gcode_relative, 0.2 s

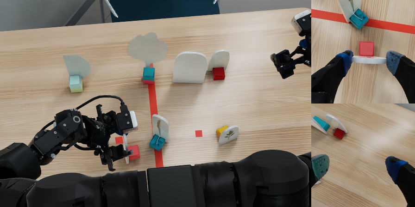R 391 -342 223, 63 26 -74, 39 -92 0, 76. L 247 65 98, 7 -58 -81, -99 -13 0, 48. Camera -154 39 1120, 44 -5 -90, -11 -99 0

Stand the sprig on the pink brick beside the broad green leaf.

T1 G91 G1 X0.0 Y0.0 Z0.0 A0.0 B0.0 C0.0 S76.5
T2 G91 G1 X0.3 Y0.8 Z-0.3 A0.0 B0.0 C0.0 S2.6
